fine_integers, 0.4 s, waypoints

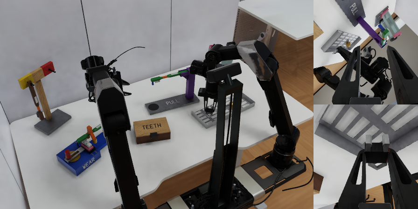R 266 -152 57, -14 13 -98, -68 -73 0, 27. L 401 151 187, 30 -75 -59, 73 -23 65, 35. Camera -504 504 922, 68 -36 -65, -48 -88 -1
26627,-15218,5711,-28418,11257,2797,2749,40106,15060,18748,19352,10695,-1421,3517

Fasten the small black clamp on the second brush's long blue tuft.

26942,-14636,6719,-28480,11001,1939,1508,40105,15060,18751,19351,10698,-1422,3650
